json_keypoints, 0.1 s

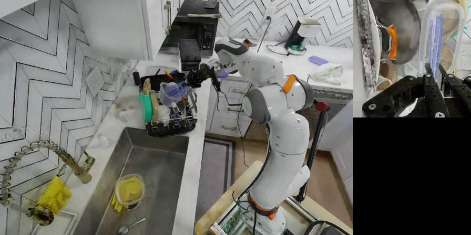R 650 -87 203, 34 83 -44, 22 38 90, 11. Camera 51 477 872, 50 -42 -76, -64 -76 0
{"arm": {"points": [608.8, -187.1, 255.5, 646.3, -93.2, 188.9, 653.2, -81.3, 217.1]}}

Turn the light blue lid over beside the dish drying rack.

{"arm": {"points": [607.9, -190.8, 258.9, 645.3, -95.1, 196.2, 649.8, -87.3, 214.1]}}
